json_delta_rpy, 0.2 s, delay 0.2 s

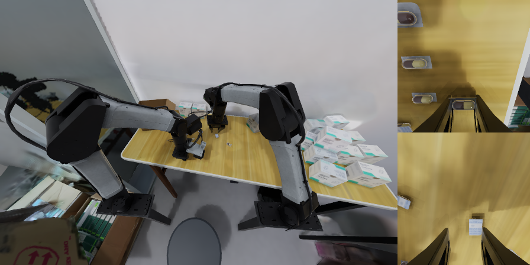R 375 -53 42, 3 7 -100, 11 -99 -6, 35. L 216 96 20, 1 -2 -100, -99 12 -1, 25. Camera -83 -11 553, 65 7 -76, 7 -100 -4

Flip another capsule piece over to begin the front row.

{"right": {"position": {"x": 0.6, "y": 0.0, "z": -0.4}, "rotation": {"roll": 0.2, "pitch": 0.0, "yaw": -0.1}}, "left": {"rotation": {"roll": -0.1, "pitch": -0.1, "yaw": 0.0}, "grip": 0.20}}
